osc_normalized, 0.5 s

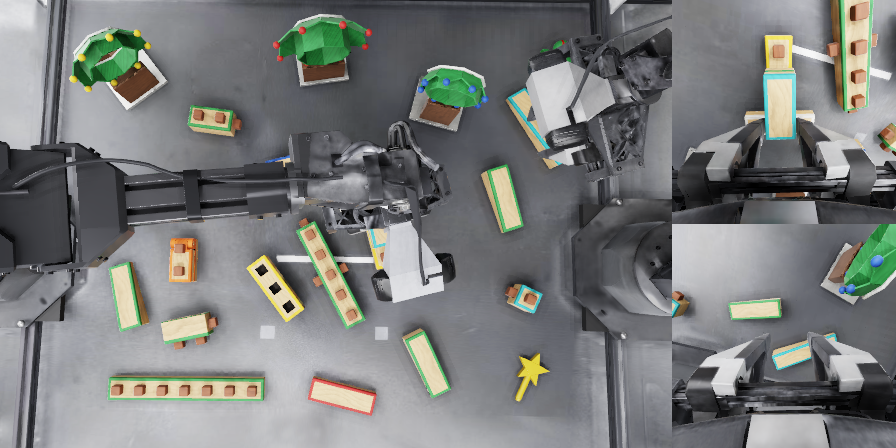R 163 -267 142, -8 25 -96, 96 27 -1, 40. L 73 -71 75, 0 1 -100, -27 96 1, 31. Camera -7 -11 712, 9 -1 -100, 2 -100 1

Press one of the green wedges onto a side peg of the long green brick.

[0.000, 0.000, 0.000, 0.003, 0.000, -0.004, -0.43, -0.002, 0.004, -0.033, 0.000, 0.000, 0.000, 1.00]
